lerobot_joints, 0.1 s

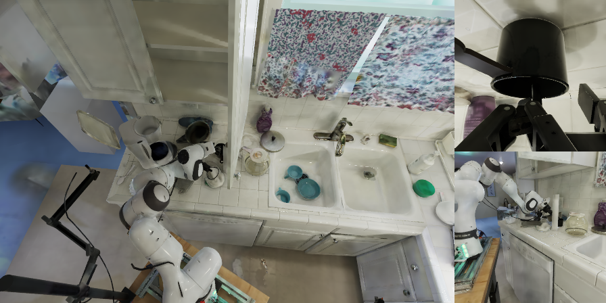R joints 82 57 -49 -112 39 185 21, 661 338 257, 75 -5 -66, 3 100 -5, 42. Camera 5 -142 1517, 45 27 -85, 52 -85 0
{"j1.pos": 81.6, "j2.pos": 56.8, "j3.pos": -49.1, "j4.pos": -112.4, "j5.pos": 38.5, "j6.pos": 185.1, "j7.pos": 21.1, "grip.pos": 48}

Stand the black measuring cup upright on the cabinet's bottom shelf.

{"j1.pos": 78.9, "j2.pos": 59.1, "j3.pos": -47.0, "j4.pos": -109.8, "j5.pos": 38.0, "j6.pos": 187.8, "j7.pos": 20.8, "grip.pos": 48}
